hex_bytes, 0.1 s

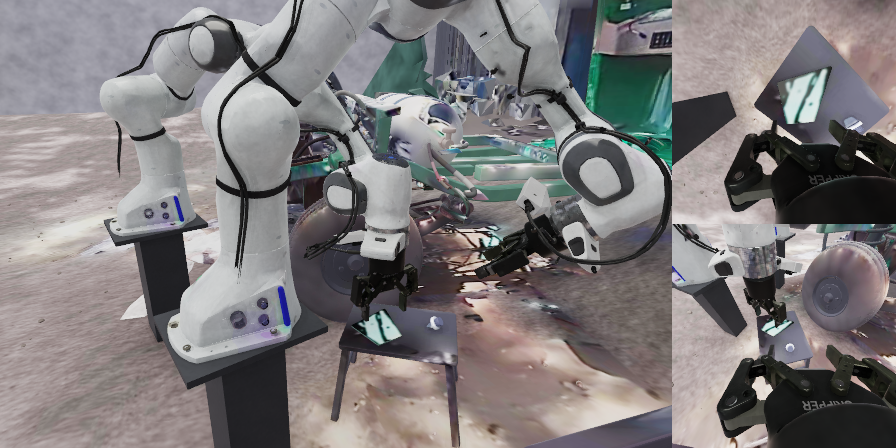R 297 382 766, -69 63 37, 47 0 88, 88. L 104 504 773, 0 100 0, 91 0 41, 88. Camera 761, 0 35 93, 100 0 0

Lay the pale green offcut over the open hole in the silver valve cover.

8187FD7FE7FE80B8030048047FE804800800800000
